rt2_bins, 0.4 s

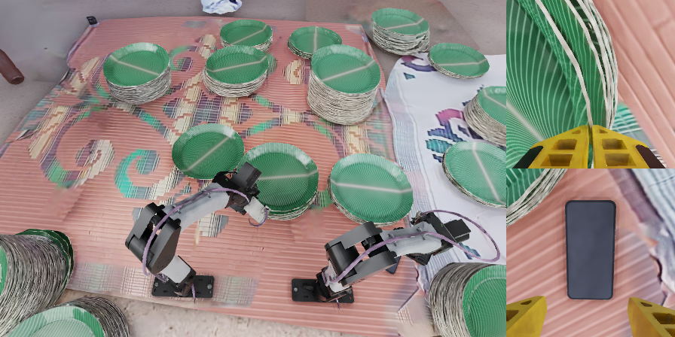R 119 -481 116, 25 -15 -96, -54 -84 -1, 59. L 276 17 103, 33 -25 -91, -68 60 -41, 2. Camera -185 -5 982, 57 2 -82, 3 -100 0

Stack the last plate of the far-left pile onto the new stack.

0 128 128 128 128 128 128 94 128 128 128 128 128 128 255
